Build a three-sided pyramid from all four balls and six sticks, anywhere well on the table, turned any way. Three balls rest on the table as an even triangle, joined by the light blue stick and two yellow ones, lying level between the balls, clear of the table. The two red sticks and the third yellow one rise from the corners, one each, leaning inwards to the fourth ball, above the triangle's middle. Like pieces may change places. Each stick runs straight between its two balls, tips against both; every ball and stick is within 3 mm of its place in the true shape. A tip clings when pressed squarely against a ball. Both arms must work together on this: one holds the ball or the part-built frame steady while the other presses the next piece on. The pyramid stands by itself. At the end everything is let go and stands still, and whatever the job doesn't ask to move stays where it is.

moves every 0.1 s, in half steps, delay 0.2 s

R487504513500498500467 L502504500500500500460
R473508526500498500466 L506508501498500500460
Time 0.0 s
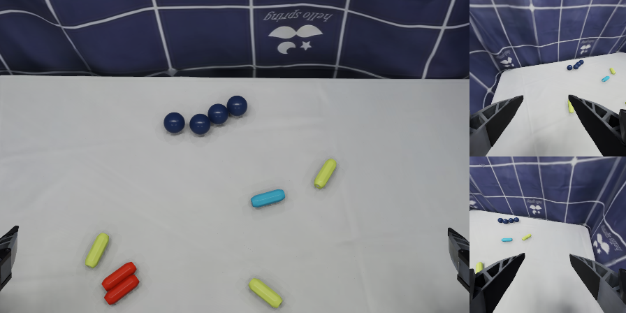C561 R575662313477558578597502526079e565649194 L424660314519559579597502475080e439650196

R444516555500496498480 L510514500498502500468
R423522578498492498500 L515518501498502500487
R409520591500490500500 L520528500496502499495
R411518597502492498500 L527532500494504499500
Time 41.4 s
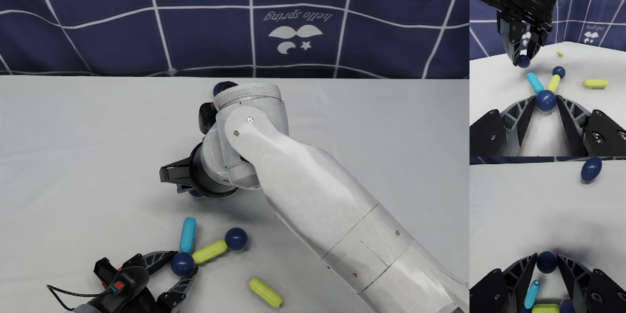C561 R485696339470593519594525524034e557638271 L481699314559547565574500433034e454651196

R511492514
R506494507
hold
hold
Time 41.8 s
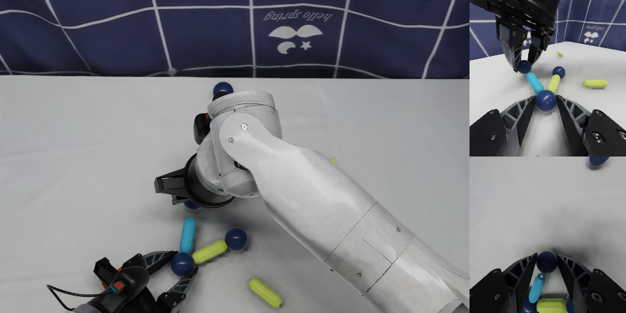C561 R484696339470593519594526524034e558637272 L481699314559547565574500433034e454651196

hold
hold
hold
hold
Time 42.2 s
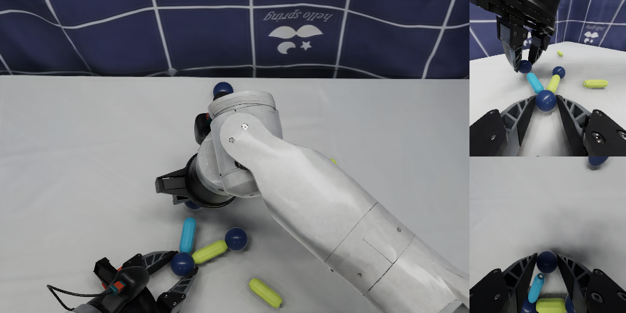C561 R484696338469593519594526524034e558637271 L481699314559547565574500433034e454651196

R497500497
R498502492
R500504490
R499506488e523482513
R499504488e527476519
R508498498
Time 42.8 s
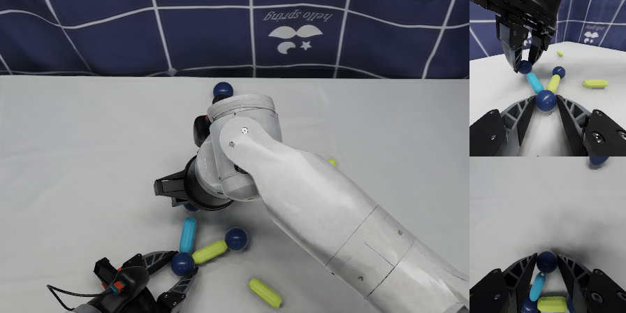C561 R483697336469593519594527523034e560637272 L481699314559547565574500433034e454651196

R506498501
hold
Re510486510
Re511486512
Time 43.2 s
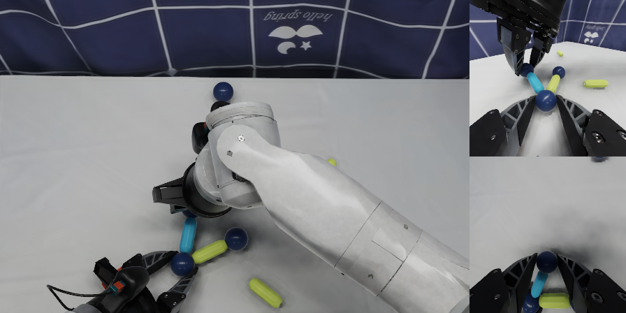C561 R483696335469593519593526524034e562634273 L481699314559547565574500433034e454651196

R502504502
R500512502
R498516500
R500518500e505486511
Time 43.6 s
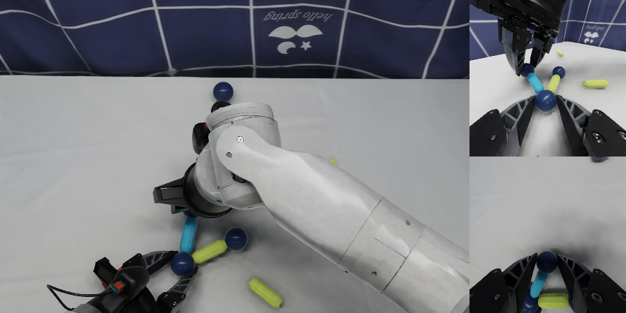C561 R483697335469593519593526524034e563633274 L481699314559547565574500433034e454651196

R500512500e507484513
R502504500
hold
hold
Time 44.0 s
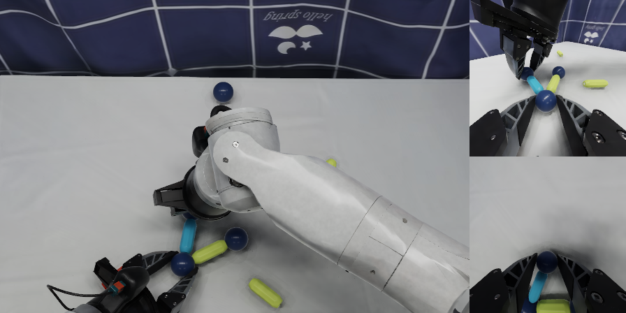C561 R483699336469593519594526524034e563632275 L481699314560547565574500433034e454651196

hold
R502502500500502500514
R502502500500500500513
R500502500500500500510
hold
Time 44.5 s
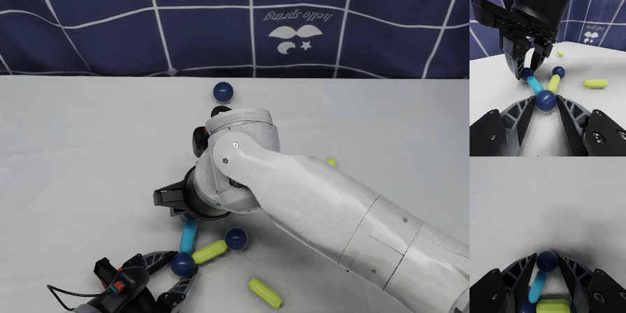C561 R483699335469593519594526524045e564631275 L481699314560547565574500433034e454651196

hold
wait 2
R505484497
R509468494
R526452480503490497486
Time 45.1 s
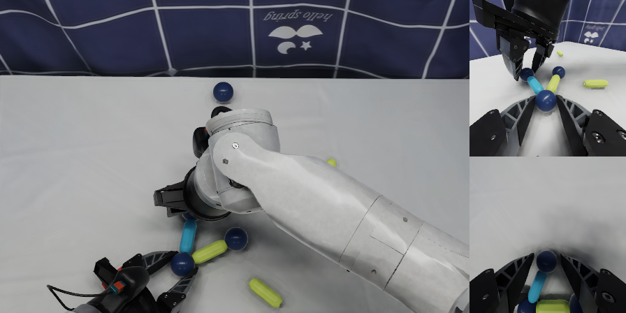C561 R484699335470593519594526523047e565631275 L481699314559547565574500433034e454651196

R541448462505480495486
R564458439510464488492e587462493
R581470421513452483500e600450488
R594472414514448479500
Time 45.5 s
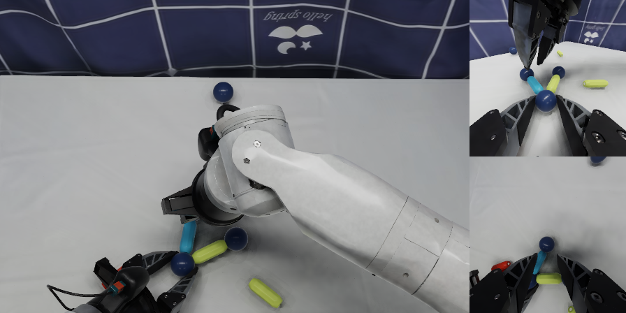C561 R490690326470594517590521539034e575628274 L481699314559547565574500433034e454651196

R594470416514450481500
R581488421513454483500
R572506427511458483500e568426485
R543522464506476489500e535446503
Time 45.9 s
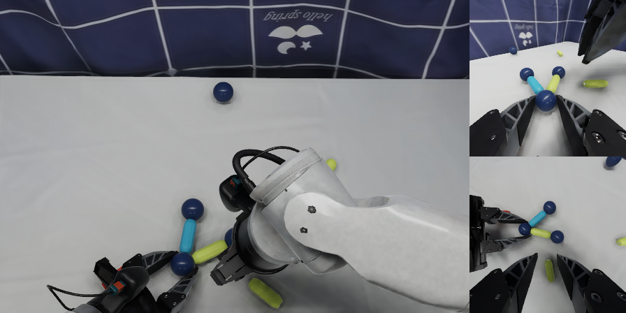C561 R506685308477596516570505571034e591619270 L481699314559547565574500433034e454651196

R518526506505496497500
R502518510
R499508494e497496505
R497502497e497494507
